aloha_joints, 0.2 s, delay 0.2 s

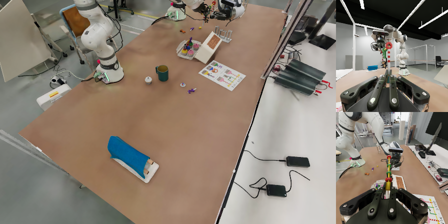R joints 15 -2 19 -121 63 137 -92, 473 -64 366, 7 77 -63, 100 -9 0, 17. L joints -3 38 -16 -105 -82 86 141, 484 98 278, -39 -91 17, -92 39 -1, 7. Camera 861 -1148 858, -32 50 -81, 86 50 -3
[-0.049, 0.669, -0.283, -1.827, -1.438, 1.494, 2.453, 0.08, 0.263, -0.031, 0.330, -2.105, 1.098, 2.382, -1.601, 0.19]

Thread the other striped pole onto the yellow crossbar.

[-0.069, 0.681, -0.293, -1.811, -1.449, 1.516, 2.445, 0.00, 0.264, -0.031, 0.329, -2.106, 1.098, 2.382, -1.602, 0.00]
